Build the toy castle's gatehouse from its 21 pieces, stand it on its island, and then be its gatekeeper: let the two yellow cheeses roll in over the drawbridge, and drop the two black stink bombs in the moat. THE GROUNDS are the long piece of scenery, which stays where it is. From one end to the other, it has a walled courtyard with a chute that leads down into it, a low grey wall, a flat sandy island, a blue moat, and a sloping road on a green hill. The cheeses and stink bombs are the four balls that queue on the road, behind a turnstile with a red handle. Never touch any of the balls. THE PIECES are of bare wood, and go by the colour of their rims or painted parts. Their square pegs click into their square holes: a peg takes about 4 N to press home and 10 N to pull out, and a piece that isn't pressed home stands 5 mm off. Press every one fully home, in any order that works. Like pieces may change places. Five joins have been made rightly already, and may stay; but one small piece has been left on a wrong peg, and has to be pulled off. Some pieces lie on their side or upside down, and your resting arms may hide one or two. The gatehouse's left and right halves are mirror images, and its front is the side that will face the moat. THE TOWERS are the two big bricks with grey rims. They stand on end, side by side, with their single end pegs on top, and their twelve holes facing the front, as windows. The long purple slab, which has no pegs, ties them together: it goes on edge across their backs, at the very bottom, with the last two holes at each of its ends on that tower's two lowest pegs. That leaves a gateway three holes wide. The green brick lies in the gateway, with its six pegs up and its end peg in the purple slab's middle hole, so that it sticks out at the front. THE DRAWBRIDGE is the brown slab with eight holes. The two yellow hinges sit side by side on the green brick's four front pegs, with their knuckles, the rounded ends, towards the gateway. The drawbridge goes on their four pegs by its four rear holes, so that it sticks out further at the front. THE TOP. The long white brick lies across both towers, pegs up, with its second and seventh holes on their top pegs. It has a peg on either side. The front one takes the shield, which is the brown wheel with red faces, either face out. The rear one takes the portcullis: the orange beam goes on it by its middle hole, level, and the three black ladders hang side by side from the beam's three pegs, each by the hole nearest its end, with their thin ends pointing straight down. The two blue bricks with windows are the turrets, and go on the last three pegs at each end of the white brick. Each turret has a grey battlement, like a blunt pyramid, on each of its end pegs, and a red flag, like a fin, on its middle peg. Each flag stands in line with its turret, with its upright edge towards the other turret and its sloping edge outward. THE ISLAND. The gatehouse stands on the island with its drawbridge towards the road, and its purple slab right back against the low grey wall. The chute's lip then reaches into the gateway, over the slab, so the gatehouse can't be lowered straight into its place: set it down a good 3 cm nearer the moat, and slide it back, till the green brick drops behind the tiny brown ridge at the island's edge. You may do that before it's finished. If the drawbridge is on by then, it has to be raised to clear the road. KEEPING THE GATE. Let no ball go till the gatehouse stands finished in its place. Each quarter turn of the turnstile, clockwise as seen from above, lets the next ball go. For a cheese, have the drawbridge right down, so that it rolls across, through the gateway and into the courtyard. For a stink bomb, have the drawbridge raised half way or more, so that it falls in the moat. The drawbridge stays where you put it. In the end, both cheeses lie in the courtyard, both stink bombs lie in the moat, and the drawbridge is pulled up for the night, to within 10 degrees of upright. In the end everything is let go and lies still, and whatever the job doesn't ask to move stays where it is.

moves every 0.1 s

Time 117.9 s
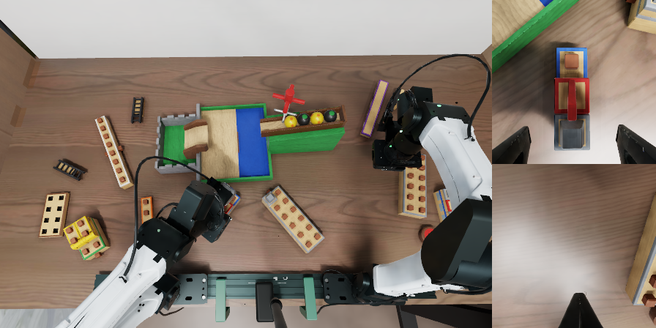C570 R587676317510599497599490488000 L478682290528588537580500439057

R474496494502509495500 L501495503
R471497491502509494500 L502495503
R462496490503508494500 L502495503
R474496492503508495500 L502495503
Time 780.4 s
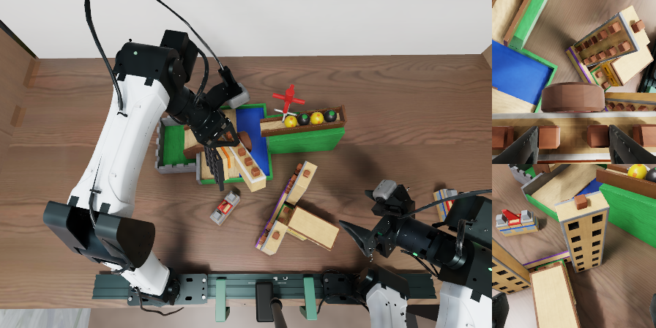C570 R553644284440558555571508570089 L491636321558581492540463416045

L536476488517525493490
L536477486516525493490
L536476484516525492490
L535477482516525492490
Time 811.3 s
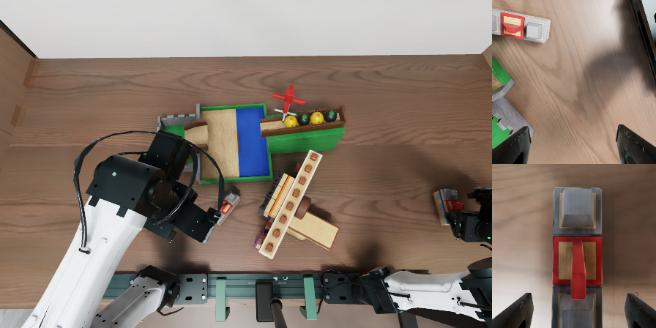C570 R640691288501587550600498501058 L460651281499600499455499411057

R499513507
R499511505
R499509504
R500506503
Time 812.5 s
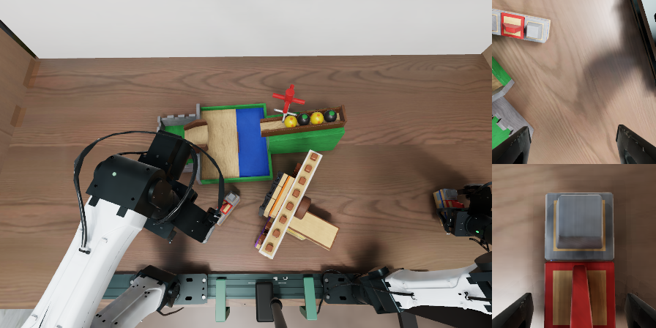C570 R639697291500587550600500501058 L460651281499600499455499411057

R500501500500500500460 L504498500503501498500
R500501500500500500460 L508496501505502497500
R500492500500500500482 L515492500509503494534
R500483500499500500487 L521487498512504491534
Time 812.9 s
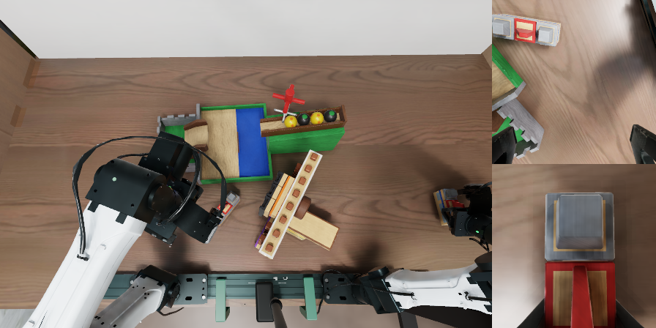C570 R639697291499587549600500501031 L463650283503600506451507413083

R500471510498501500487 L525483496514505488515
R501460520498501499487 L527481495514504486500
R509459523500501496490 L521486494510503489500
R510457528500503495490 L518487492508502490500
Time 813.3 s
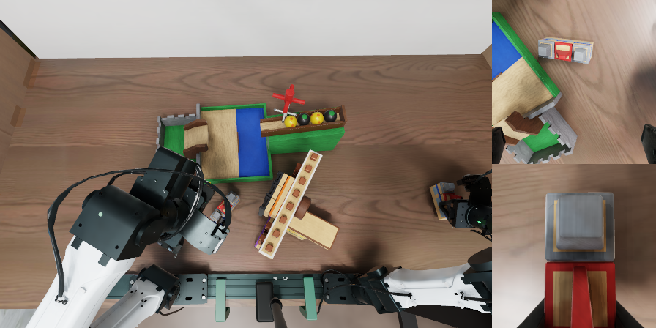C570 R635692295494589545600506501031 L470645282517596521447526420090

R504459531499505496490 L518487492507502489500
R498457536498505497490 L519484492508503488500
R502462527500505496490 L514488493506501491500
R501463526500506496490 L513488491505502491500
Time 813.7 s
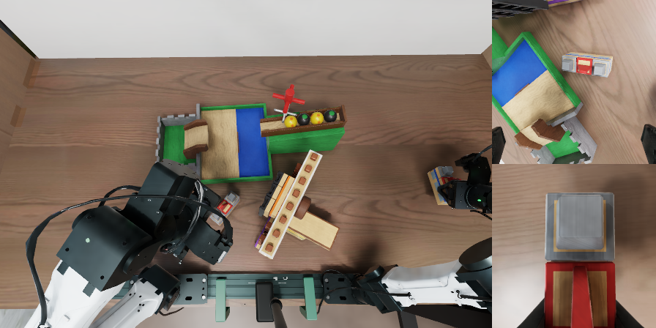C570 R632685305493591540600508500031 L476641280528592528446539425090

R496462527499507496490 L514486490505502489500
R491459534499506496490 L517482489507504487500
R497462527501506496490 L513486490505502490500
R495462525501507495490 L511487489503502490500
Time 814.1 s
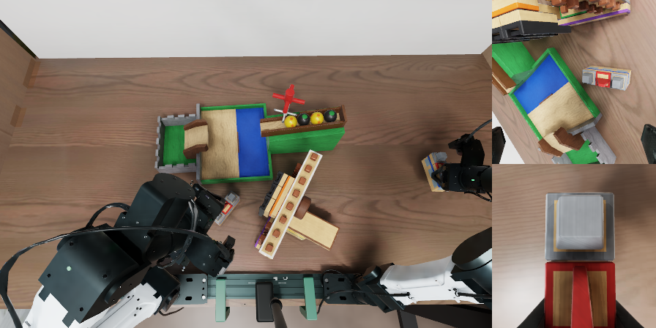C570 R626680313493593535600509496031 L480636278539585534447551432090

R490462525500508496490 L512486489504503489500
R484459530500507495490 L514483487505504488500
R492462525503506495490 L510487488503503490500
R491463522503507495490 L508489489501502491500
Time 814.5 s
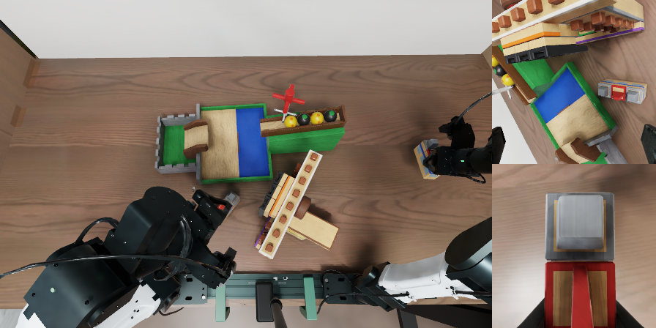C570 R619675320493595530599509493031 L484631275550579536449560439090

R486462521502508495490 L507489490501502492500
R478458526502507495490 L508486488502503491500
R486461522504507495490 L506489491502502492500
R486462519504508494490 L504490492501501493500
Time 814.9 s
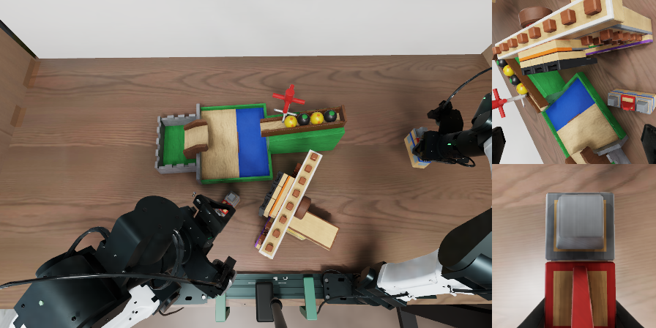C570 R611670326495596527599508489031 L486628272556574536451566443090

R483462517504508494490 L503493493500500494500
R475458521504508494490 L504492492500501494500
R484461518506507495490 L503493493500500495500
R484461516506508495490 L501495495500500496500
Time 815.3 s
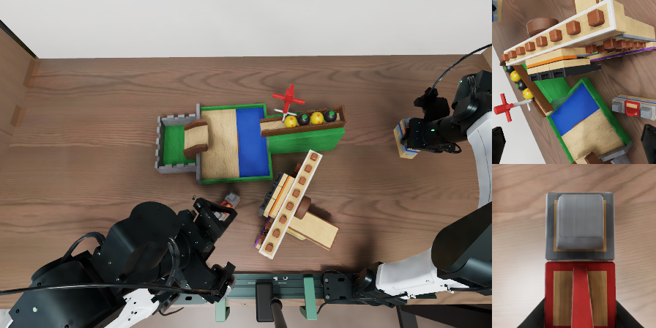C570 R601665331498597525599506485031 L487627271560572536452568444090

R480461513505508495490 L500496497499499497500
R472458515506508495490 L500497498
R480462513507507495490 L500497498
R481463510507508495490 L500497498
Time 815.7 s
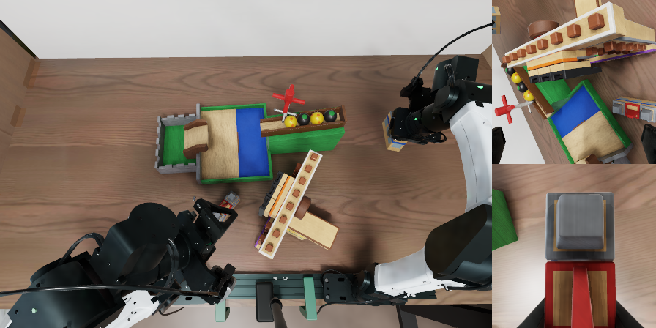C570 R591660334500597524598504481031 L487627270560571535452568444090

R478461508507509495490 L499498499
R470458510508508495490 L499497499
R480461508508507496490 L499498499
R481461506509508496490 L499498499
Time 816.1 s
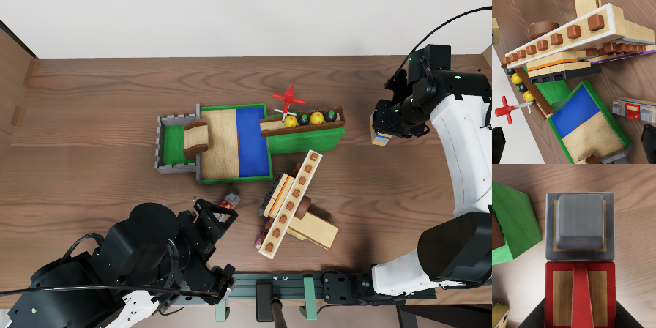C570 R581656336504597523597502477031 L487627270561571535452568444090

R478461503509509496490 L499498499
R469459503509509496490 L499498499
R478462503509507497490 L499498499
R480462502511508497490 L499498499
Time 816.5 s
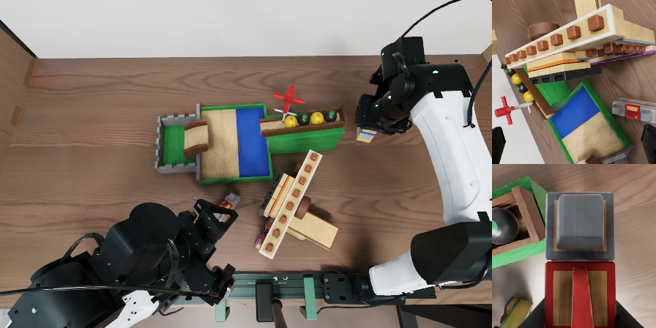C570 R570651336507597524596500473031 L487627270561571535452568444090

R478462498510509497490 L499498499
R470459495511509497490 L499498499
R479461499511508498490 L499498499
R482462496512509498490 L499498499
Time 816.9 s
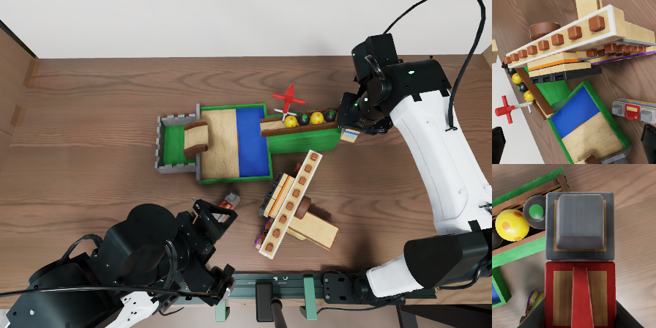C570 R559646334509596526595499469031 L487626270561571535453568444090

R480462493512509498490
R472460490512509498490
R481462493512508499490
R483462492513509500490
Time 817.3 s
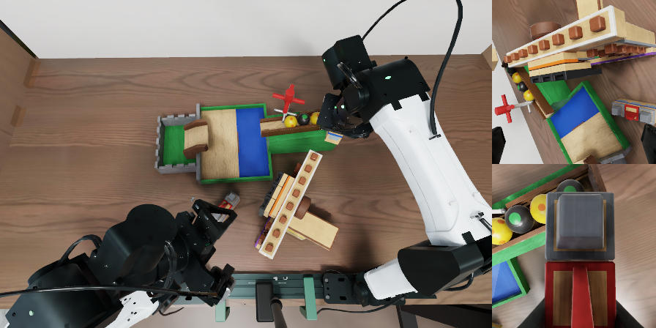C570 R549642331512595529594498465031 L487626270561571535454568443090

R482463487513509499490
R474460483514508500490
R483463489514508501490
R487464487514509501490
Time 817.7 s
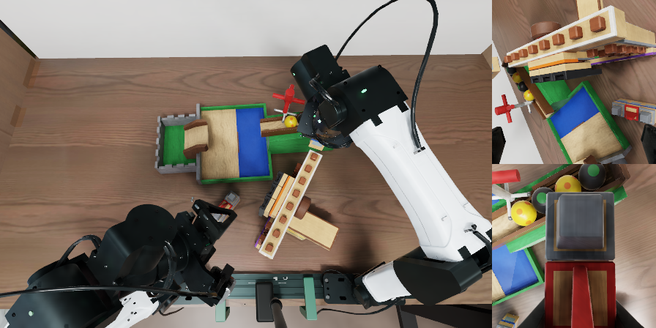C570 R539638325514594532593499462031 L487626270561571535454568443090

R487465482514509501490
R480463476515508501490
R488465484514508502490
R493468481514509502490
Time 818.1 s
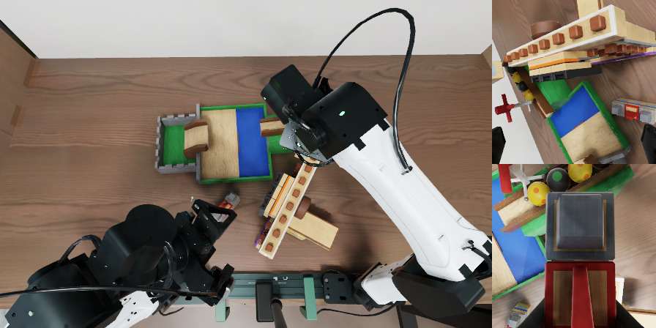C570 R530635318516592537591500459031 L487626270561571536454568443090

R496472477513509501490
R494474472513508501490
R499477480511507501490
R509486485508507499490
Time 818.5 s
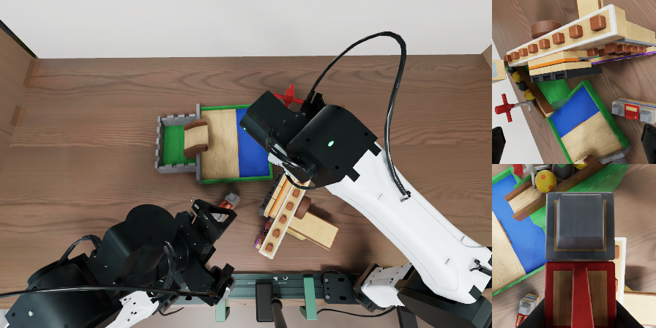C570 R525631309517589541590503456031 L487626270561571536454568443090

R516494487506506497490
R517496487505504496490
R516494489505503496490
R515492492505503497490
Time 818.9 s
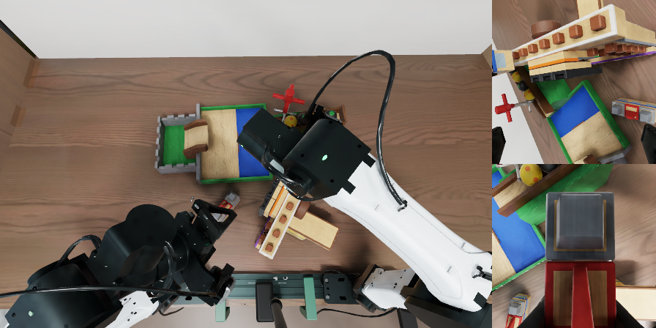C570 R527634305521589540588500453031 L487626270561571536454568443090

R513491495505502498490
R512492497505502498490
R511494499505501499490
R510496500505501499490
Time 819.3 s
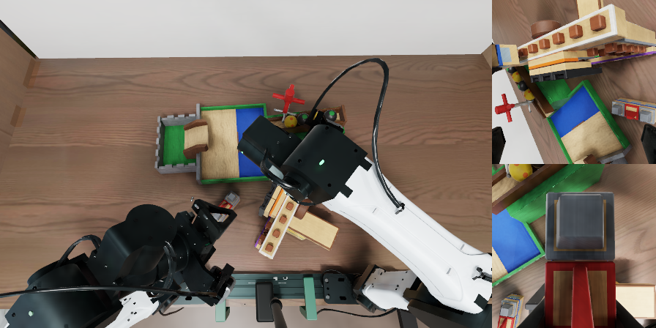C570 R528636304524589539588497452031 L487626270561571536454568443090

R509496501505501499490
R508493502506501500490
R508490502506501500490
R508487502506500500490
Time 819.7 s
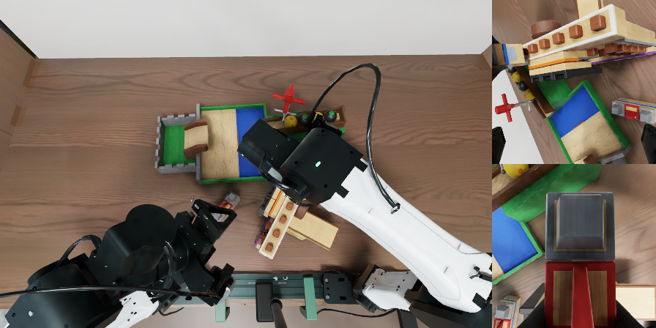C570 R528638303524589539588497452031 L487626270561571536454568443090

R508486502506500500490
R508487502506500500490
R508487502506500500490
R508487502506500500490
R508487502506500500490
R508487502506500500490
R506489502505500500490
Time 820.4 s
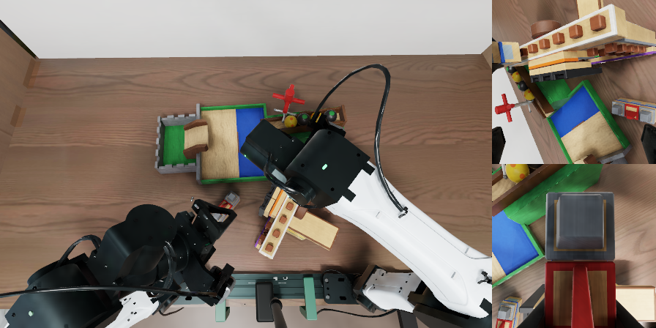C570 R529636303524588541588498452031 L487626270561571536454568443090

R505492502504500499490
R505493502503500499490
R504493502503500499490
R504493502503500500490
R504493502503500500490
R504493502503500499490
R504493502503500499490
R504493502503500500490
R504493502503500500490
R504493502503500500490
R504493502503500500490
R504493502503500499490
R504493502503500499490
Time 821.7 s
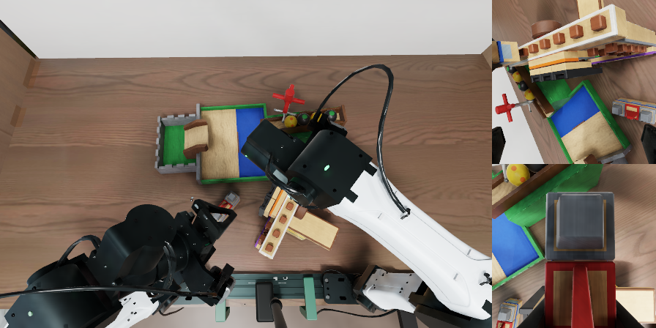C570 R530636304524588542588499452031 L487626270561571536454568443090

R503494501
R503495501
R502495501
R502496500
R502496500
R502496500
R502496500
R502496500
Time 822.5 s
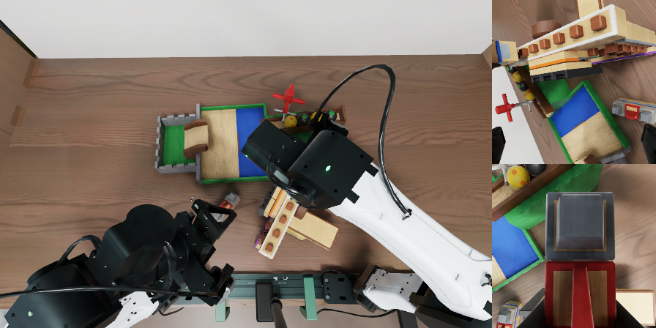C570 R530635304524587543588499452031 L487626270561571536454568443090

R502496500
R501497500
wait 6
R500502500
R500505500500500501490
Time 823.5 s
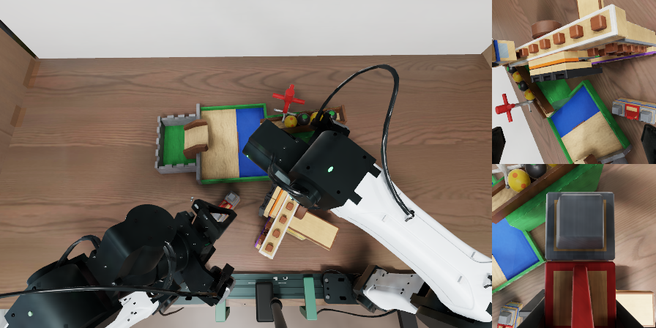C570 R530635304524587544588500452031 L487626270561571536454568443090

R501505499
R502509498
R502512498498499501490
R502511498
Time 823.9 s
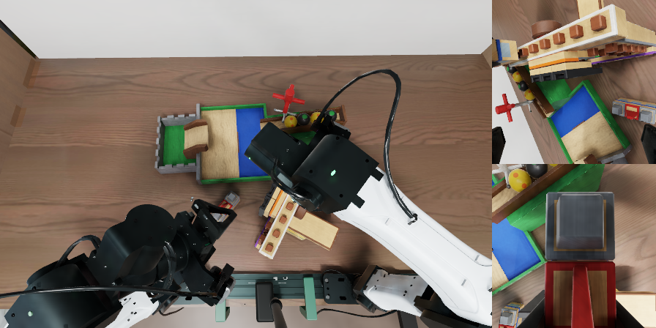C570 R531636304523586545588501452031 L487626270561571536454568443090

R502508498
R501507499
R500507499
R500506499
